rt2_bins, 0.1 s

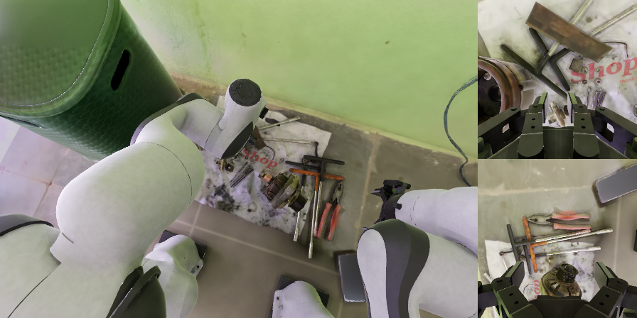R 335 -228 335, 3 0 -100, -100 0 -3, 85. L 457 169 150, -1 6 -100, -28 -96 -6, 25. Camera 231 80 921, 20 7 -98, 34 -94 0

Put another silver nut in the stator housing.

0 128 128 128 128 128 128 0 126 120 123 128 127 128 180
